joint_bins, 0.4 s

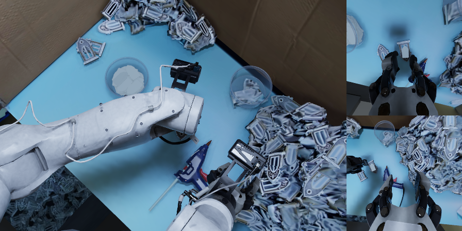R joints -92 -98 56 -123 -129 36 80, 379 -106 171, 69 -20 -70, -27 -96 0, 59. L joints 33 -77 -26 -74 39 55 -71, 492 71 74, 28 2 -96, 9 -100 0, 29. Camera 202 -20 1022, 28 11 -95, 37 -93 0

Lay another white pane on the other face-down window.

128 128 128 128 128 128 128 128 123 150 119 133 118 77 120 60
